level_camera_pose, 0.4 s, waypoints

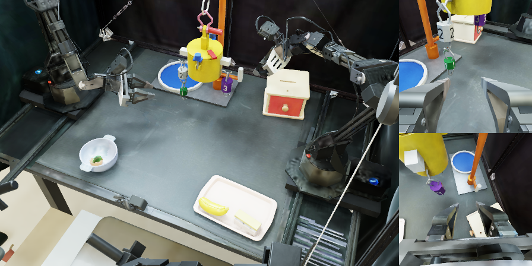R 199 742 979, -56 71 42, 56 -5 83, 42. L -165 805 935, 95 27 18, 19 -1 -98, 43. Camera 948, 0 74 68, 100 0 0
R550685495444571542556495583042 L459701484595527518519499402043

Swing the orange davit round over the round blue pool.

R544695519439576524537501593042 L459699482595525517518498402044
